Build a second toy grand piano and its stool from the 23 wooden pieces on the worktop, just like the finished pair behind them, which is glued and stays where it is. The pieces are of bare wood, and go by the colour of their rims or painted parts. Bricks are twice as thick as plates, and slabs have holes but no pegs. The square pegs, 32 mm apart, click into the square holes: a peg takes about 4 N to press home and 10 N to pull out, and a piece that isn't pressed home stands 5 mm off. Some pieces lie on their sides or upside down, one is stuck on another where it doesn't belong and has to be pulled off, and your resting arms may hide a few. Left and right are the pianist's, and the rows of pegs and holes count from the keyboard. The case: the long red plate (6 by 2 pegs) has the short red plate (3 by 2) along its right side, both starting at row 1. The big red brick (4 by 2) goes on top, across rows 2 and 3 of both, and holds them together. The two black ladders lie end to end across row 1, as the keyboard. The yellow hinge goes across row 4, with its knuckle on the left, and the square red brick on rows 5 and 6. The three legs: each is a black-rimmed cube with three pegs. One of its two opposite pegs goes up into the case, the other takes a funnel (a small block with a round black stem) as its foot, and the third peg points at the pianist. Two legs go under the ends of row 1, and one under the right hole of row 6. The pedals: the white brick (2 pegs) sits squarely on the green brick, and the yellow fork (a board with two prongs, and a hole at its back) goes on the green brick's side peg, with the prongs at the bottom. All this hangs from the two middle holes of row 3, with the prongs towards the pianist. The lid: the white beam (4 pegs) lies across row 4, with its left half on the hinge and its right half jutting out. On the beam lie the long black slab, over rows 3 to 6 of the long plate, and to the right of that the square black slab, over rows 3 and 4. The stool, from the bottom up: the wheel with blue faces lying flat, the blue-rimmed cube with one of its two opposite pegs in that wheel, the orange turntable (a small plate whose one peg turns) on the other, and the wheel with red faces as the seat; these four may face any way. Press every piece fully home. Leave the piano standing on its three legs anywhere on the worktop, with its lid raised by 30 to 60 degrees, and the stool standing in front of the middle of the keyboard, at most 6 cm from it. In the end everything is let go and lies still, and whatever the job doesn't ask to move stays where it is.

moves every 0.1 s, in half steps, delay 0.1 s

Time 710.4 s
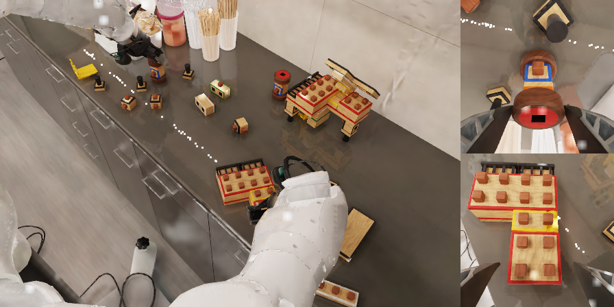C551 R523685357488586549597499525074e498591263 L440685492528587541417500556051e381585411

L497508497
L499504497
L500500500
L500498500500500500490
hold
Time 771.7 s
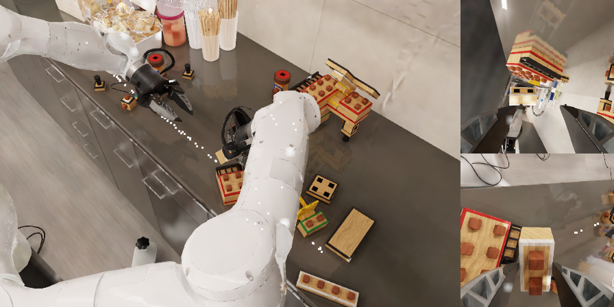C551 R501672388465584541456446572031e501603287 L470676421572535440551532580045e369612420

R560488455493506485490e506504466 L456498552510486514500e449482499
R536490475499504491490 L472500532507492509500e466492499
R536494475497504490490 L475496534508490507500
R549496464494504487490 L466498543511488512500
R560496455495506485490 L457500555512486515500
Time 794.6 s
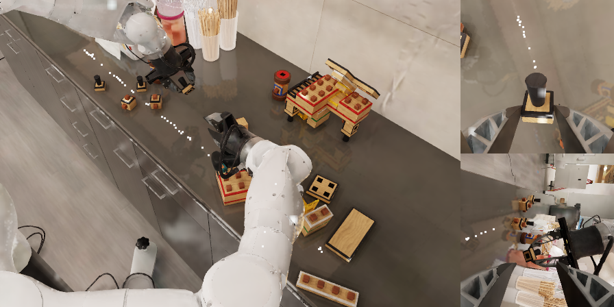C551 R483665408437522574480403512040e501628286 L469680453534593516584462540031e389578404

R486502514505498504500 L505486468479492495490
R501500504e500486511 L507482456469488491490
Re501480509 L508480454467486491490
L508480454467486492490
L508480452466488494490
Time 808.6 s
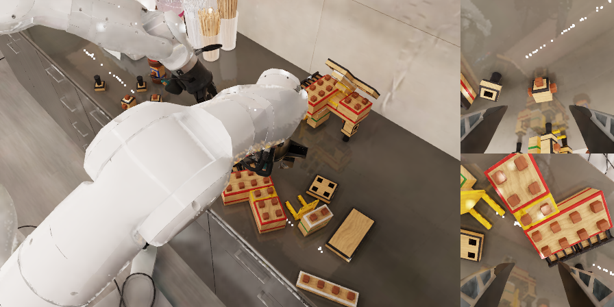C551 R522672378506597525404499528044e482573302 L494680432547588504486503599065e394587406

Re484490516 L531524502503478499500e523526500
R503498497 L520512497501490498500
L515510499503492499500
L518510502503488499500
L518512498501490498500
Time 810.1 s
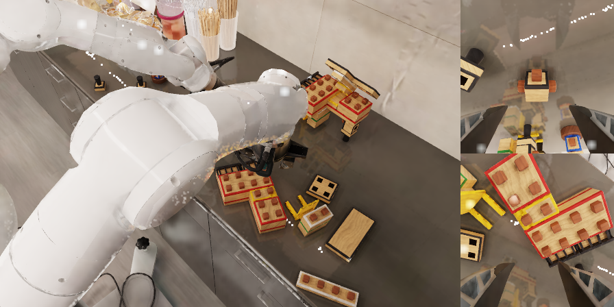C551 R522672378506597525404499528044e478571305 L503688434546587519461500592065e404595404

hold
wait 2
L508518503
L513532505
L511536504
L508524507
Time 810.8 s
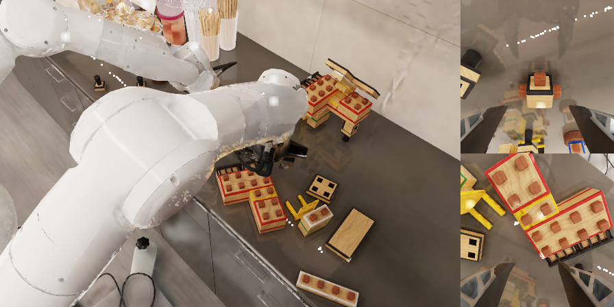C551 R522672378506597525404499528044e478571305 L506692434546587519461501592065e406598404

L504520506
L504516506
L502516505
L502514505
L503514503
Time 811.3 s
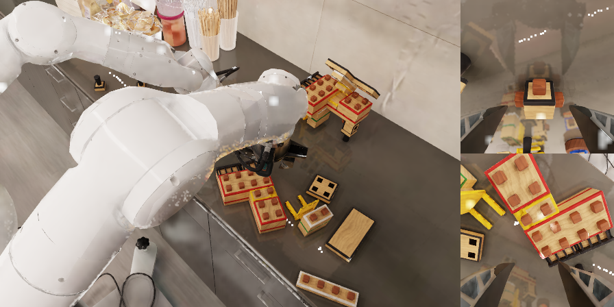C551 R522672378506597525404499528044e478571305 L507697435546587519461501592065e408602403

L505514504
L503512503
L501508504502500501460
L499502504502500501460
L497502501502500501460
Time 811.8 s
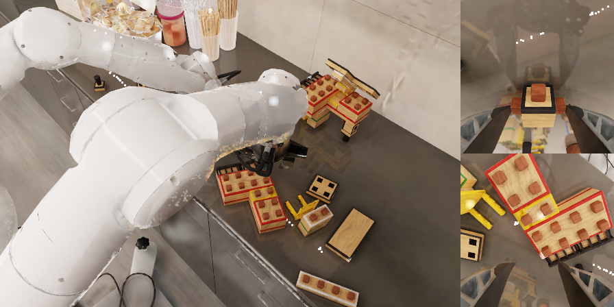C551 R522672378506597525404499528044e478571305 L508699435546586519461500592053e410604403

L497500501500500500460
L497500501500500500460
hold
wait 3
R485498507508490507511 L499478502498500499490
R468496514517480517511 L499456502494498498490
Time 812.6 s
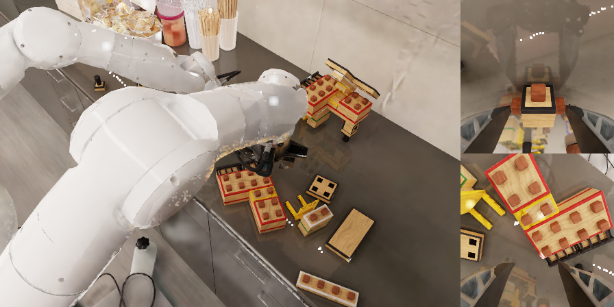C551 R521672379505596526404498526046e479572304 L508699435546587519461500592053e409604403

R464494513521476520506 L504438499481494493490
R464496513521476520500 L505436493468494489490
R462498512522478521500 L504432495464492487490
R464498513523480519500 L501432492464490487490
R462498512526480518500 L494442475463490489490
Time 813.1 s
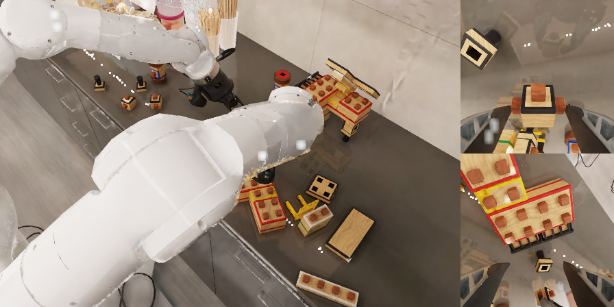C551 R512670383482588543402478503054e485574297 L507685434551586501457524587053e403600406

R461498514526480518500 L484454462463492489490
R463498510526480518500 L478474448463492491490
R464496513526480516500 L474486442460492492490
R466496513529482514500 L473494438462494493490
R466496513529484514500e529542478 L474494440462494493490
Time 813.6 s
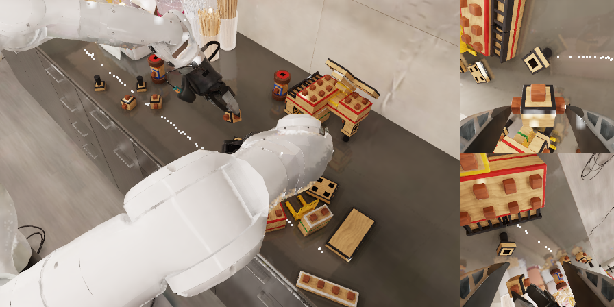C551 R502669387460571558408467477054e491581292 L501677422558578477453555569053e393598412

R464498511529484514500 L474494440461494495490
R463496515531484515500 L472496441461494495490e457524521
R480500508518492509500 L484498462478498496490e472520513
L486496468480498497490
L488492462475498498490
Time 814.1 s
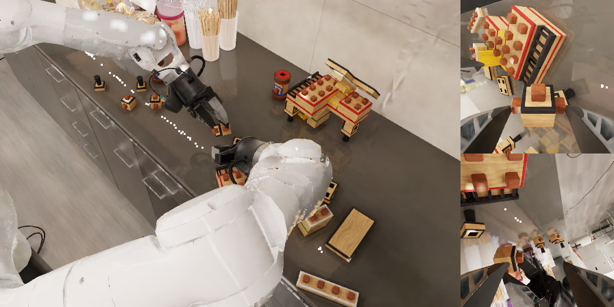C551 R494668389446553566416465459054e496589289 L495677410562567459453574548053e383601416

L483500464475498500490
L492498480486498497490
L493496483490498499490
L494496481487500500490
L494498481487500500490
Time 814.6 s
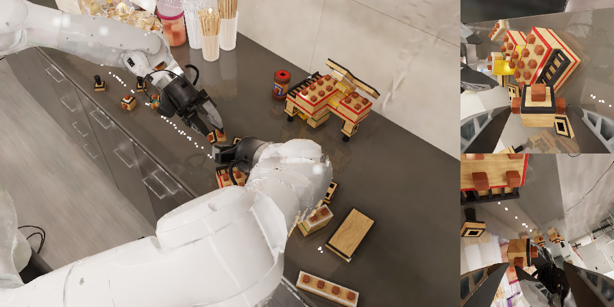C551 R494668389446553566416465459054e496590289 L492676403563559450452581535053e380604417

L495498485490498499490
L495496485491498497490
L496496486490500499490
L496496486490500499490
L500496489492498497490
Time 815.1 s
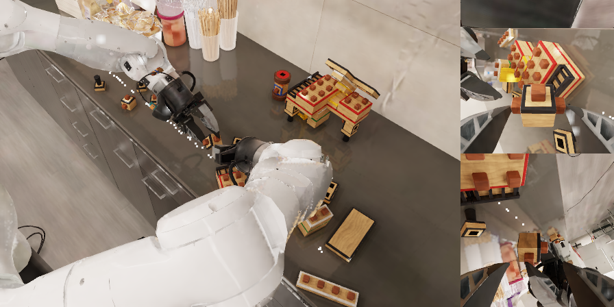C551 R494668389446553566416465459054e496590289 L489676399564554445453584528053e378605418

L500498494
L503496497
L503496499
L503496499
L503496499
L504496499
hold
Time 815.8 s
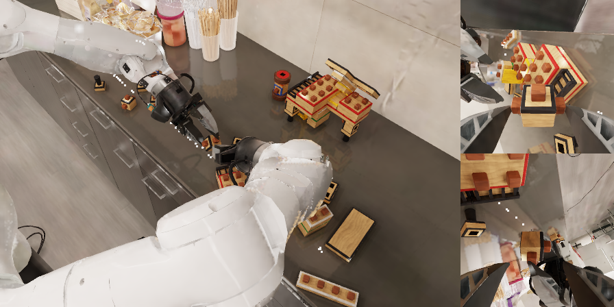C551 R494668389446553566416465459054e496590289 L489676398564553444453585525053e377606418

hold
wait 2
R489510513
R478520526
R480514521
R485512518498498499500
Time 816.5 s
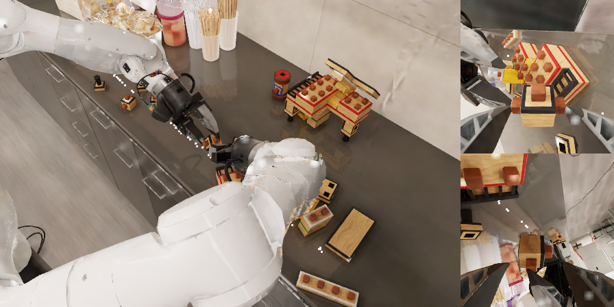C551 R492670392446553566416465459054e496591291 L489676398565552444453585525053e377606418

R486514521
R482514521
R488512517
R492506510
R495506509
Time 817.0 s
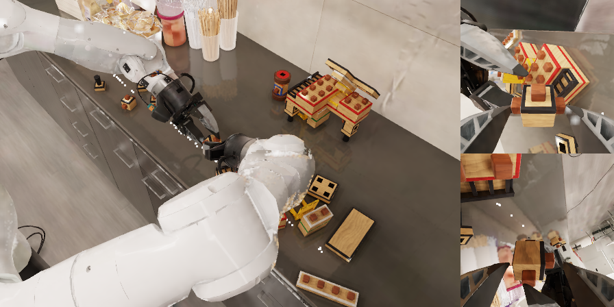C551 R488674396446553565416465459054e496592295 L490676398565552444453585525053e377606418

R494506511
R492506512
R493506513
R492506512
R495504509
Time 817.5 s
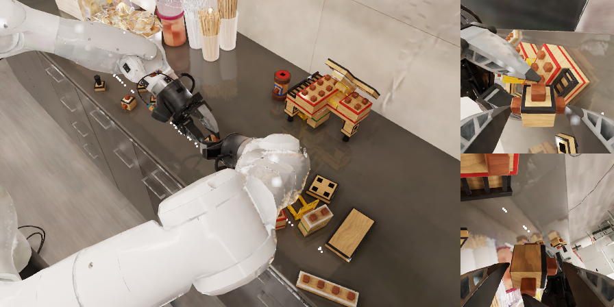C551 R487676398446553565416465459054e496594297 L490676398565552444453585525053e377606418

R499500504501500498460
R501500503501500498460
R499498502500500500460
R499498502500500500460
R500498500500500500460
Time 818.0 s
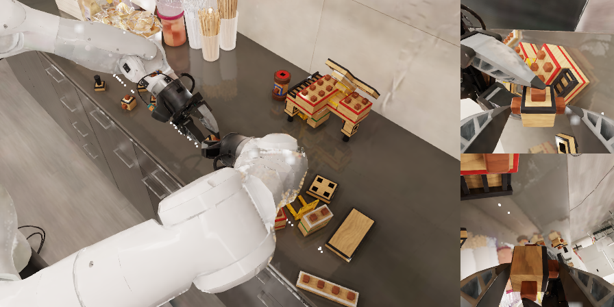C551 R486676399447553565416465459042e496594298 L490676398565552444453585525053e377606418

hold
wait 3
L500500500499500502514
L497500501499500502514
L497502501502502501511
hold
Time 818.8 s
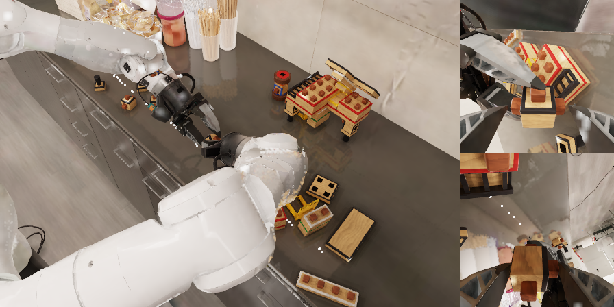C551 R486676399447553566415466459042e495594297 L490676398564552444453585525065e377605418

hold
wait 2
L481484517
L463468534
L455462544
L452464540
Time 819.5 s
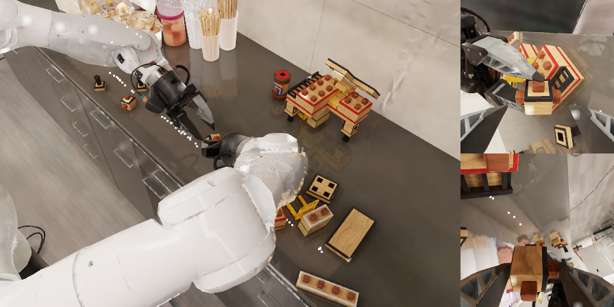C551 R486676399447553566415466459042e495594297 L485671403564553444453584526065e373604419

L472480524
L493496508
hold
hold
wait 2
R509504510489508494490 L484508520503496510479
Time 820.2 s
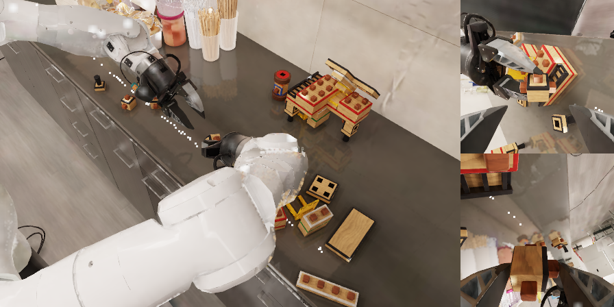C551 R486676399447553566415466459042e495593298 L480668407564553444453584526065e368602419

R521506520479518486490 L469516540506490519479
R524500523480520484490 L464512555510488525488
R521500518484518486490 L460514558512488526500
R517502512487514489490 L471510545509490518500
R517502512487514489490 L471512547508488520500e492494499
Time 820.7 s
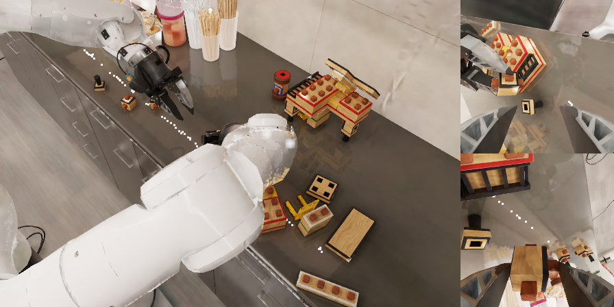C551 R491677403462568563408470477042e491588301 L471672417557568453436572527045e367597417

R522504516486518486490 L464514555511486523500e492494499
R516500514489514490490 L475504546509488516500
R516500514491514490490 L471508547509488518500
R524502517488520487490 L464514555512486521500
R517498517489516488490 L471510547511488517500
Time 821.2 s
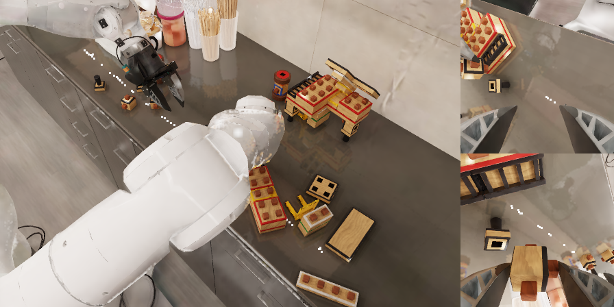C551 R495679407478578559403477494042e487584305 L462676430547581465421556524045e366594417

R517498517492516487490 L471510545511486517500e494500500
R523502519490520486490 L464512553514484520500e493502502
R516500516493516489490 L472508543510486514500
R517500517494516487490e491502514 L472508543512486515500
R523504514492520487490 L464512555514484520500
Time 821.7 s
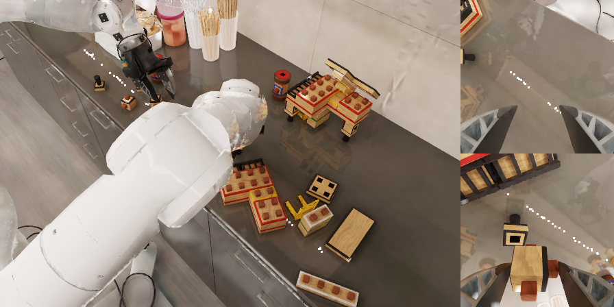C551 R500679411497584554401489512042e483582311 L453680442536591480410539518045e366593416

R511504517495516490490 L471508545512488515500
R509516510495514490490 L471510547512486515500
R510528508495514490490 L462512554517482519500
R506526506496512492490 L469510546514486514500e499506502
R505512504499506497490 L470510544514486514500e499510504
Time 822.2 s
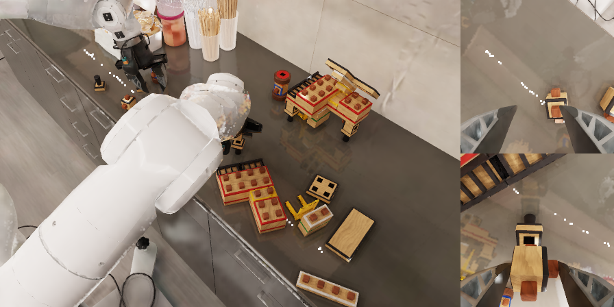C551 R503683413512586549403499526042e480584316 L444683455522598496403522509045e368592416

R504500501 L464514553516482514500
R504498501 L472510543512486513500
L470512543512486513500
L469512546517486512500
L468512542515486512500
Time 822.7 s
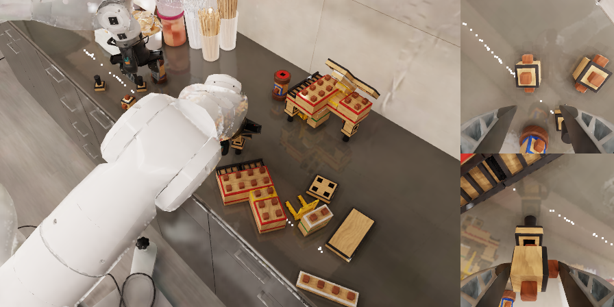C551 R503684414513587548404500527042e480584317 L436686467509599511400509498045e370593416

L481506523508492507500
L484504520507494505500
L485506524509492505500
L486506523507494505500
L488504515505496504500
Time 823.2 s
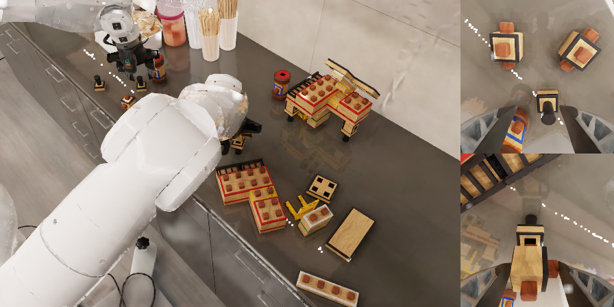C551 R503684414514586548404500527042e480584317 L430688474502598520400503491045e371593416

L491502514505494504500
L492504512505496504500
L491504514505496504500
L491504514505496504500
L494502511
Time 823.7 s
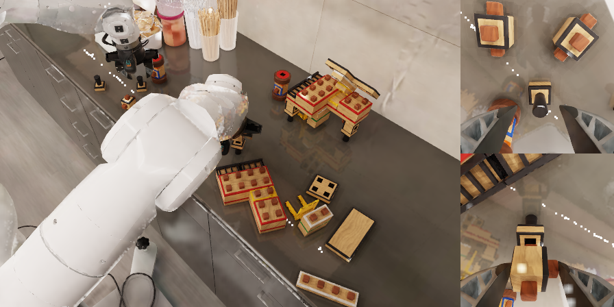C551 R503684414514586548404500527042e480584317 L428689477497597524401500487045e372594416

L497500508e495508502
hold
hold
hold
hold
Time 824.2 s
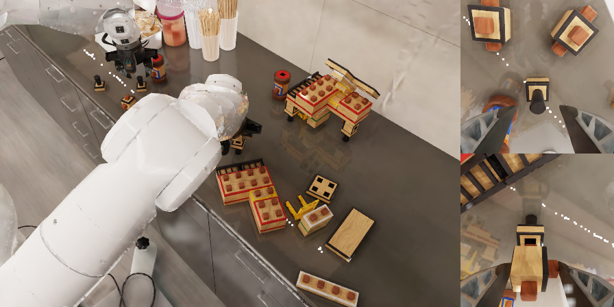C551 R503684414514586548404500527042e480584317 L427690478496597525401500487045e372595416

R501504498
R501508498498500499490
R501508498
R500506500
R500506500
R500508500
R501508503
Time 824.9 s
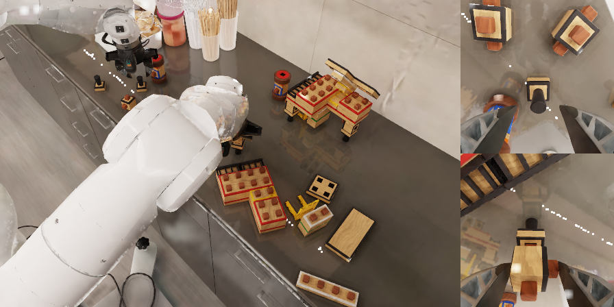C551 R503686413513587548404500528042e480585317 L427689478496597525401500487045e372595416

R501510503
R498514499
R497514497
R496514494498498499490
R496516494
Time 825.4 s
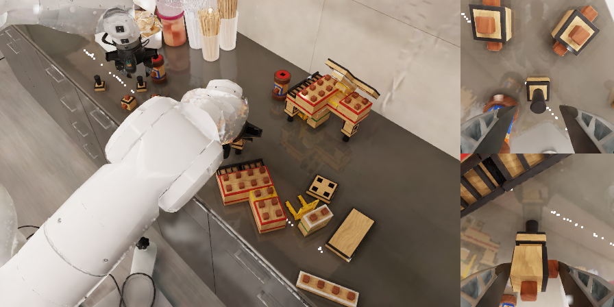C551 R504688414514586548404500528042e480587318 L427689478496597525401500486045e372595416

R496516492
R496516494496500501490
R495512496
R496512494
R497508497
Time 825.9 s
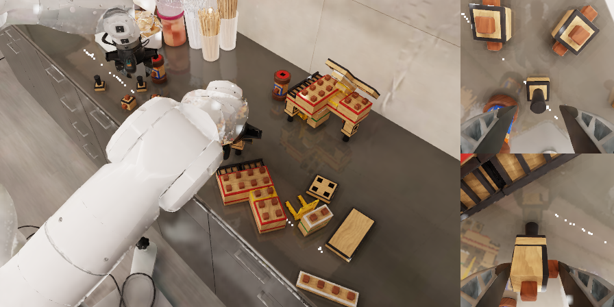C551 R504689414514587547404500528042e480587318 L427689478496597525401500487045e372595416

R498504499500500500490
R497502501
R499500502
hold
hold
hold
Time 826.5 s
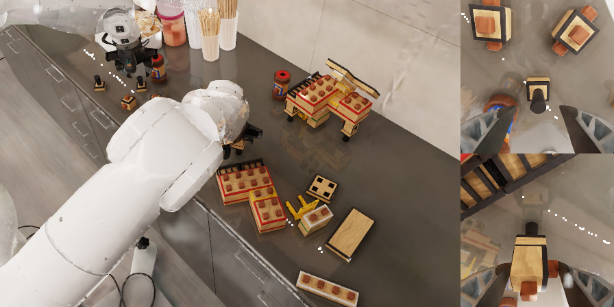C551 R504689414514587547404500528042e480587318 L427689478496597525401500487045e372595416

hold
hold
hold
R498500499501500498514
R498500499501500498514
R498500499500500500512
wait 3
